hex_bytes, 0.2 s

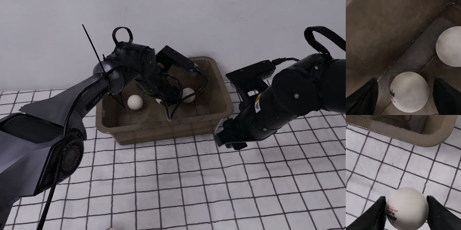R 109 429 346, -19 91 36, 89 0 46, 39. L -44 508 556, 17 86 49, 77 19 -61, 57. Camera 544, -3 73 69, 100 4 0

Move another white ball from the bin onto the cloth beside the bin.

7BE71C99184F7FB738A8280080080080080080071D
